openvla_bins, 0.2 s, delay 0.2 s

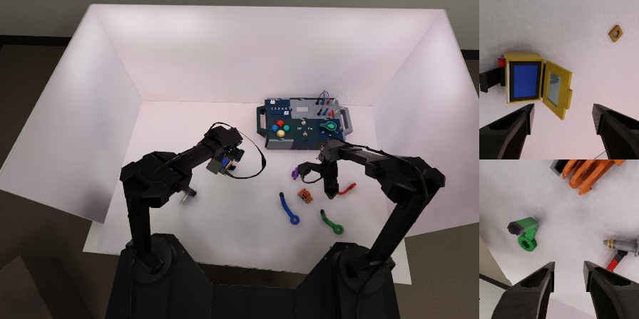R 336 123 880, 21 80 56, 22 -59 77, 26. L -82 -33 914, -32 18 93, -84 -51 -19, 56. Camera 922, -1 -42 -91

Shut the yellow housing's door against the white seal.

128 121 132 171 157 130 95 128 130 132 128 129 127 203
